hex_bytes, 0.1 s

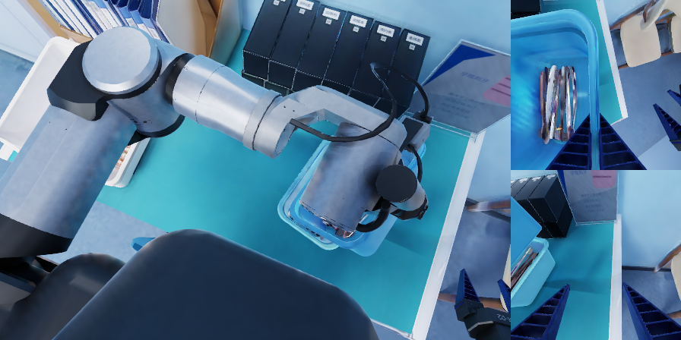R 405 655 -42, 15 56 81, 96 12 -25, 70. L 239 603 95, 51 86 5, 73 -40 -55, 9. Camera 884, 0 97 23, 100 0 0

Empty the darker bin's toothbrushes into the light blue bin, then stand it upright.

8008008008008008005217F28788726EB8077A0FFF
